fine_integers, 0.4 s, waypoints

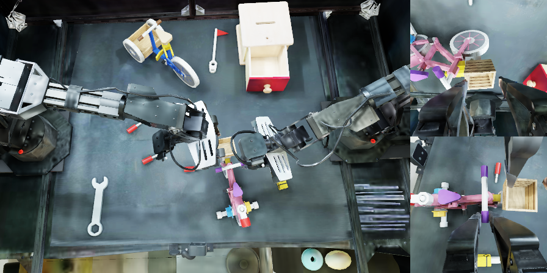R -117 -123 146, -15 60 -79, 97 25 1, 9. L -71 -63 158, 4 -34 -94, 99 16 -2, 42. Camera -290 -27 914, 30 0 -95, -3 -100 -1
-11704,-12310,14627,-15669,-20332,-5507,949,-7052,-6264,15826,18491,21887,-3545,4244

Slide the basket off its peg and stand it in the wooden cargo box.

-11704,-12310,14627,-15669,-20332,-5508,0,-7030,-6819,16367,18541,21891,-3843,5937
